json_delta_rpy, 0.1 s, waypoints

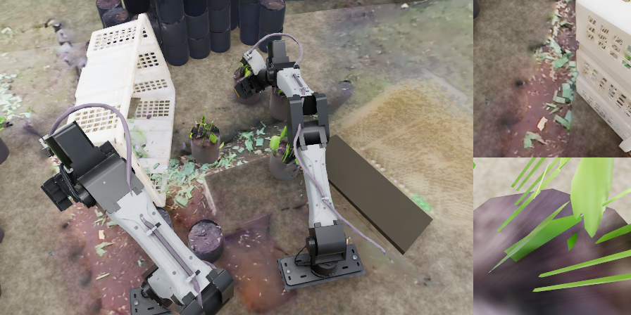R 661 -152 76, 61 41 -68, 55 -83 0, 93. L 187 314 381, 59 38 -71, 55 -83 1, 94. Camera -304 95 1084, 55 -12 -83, -21 -98 0

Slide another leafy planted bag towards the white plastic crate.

{"right": {"position": {"x": -2.6, "y": 1.5, "z": -6.7}, "rotation": {"roll": -0.1, "pitch": 1.4, "yaw": -0.1}, "grip": 1.00}, "left": {"position": {"x": -0.1, "y": -0.1, "z": 0.9}, "rotation": {"roll": 0.3, "pitch": 0.7, "yaw": -0.1}}}
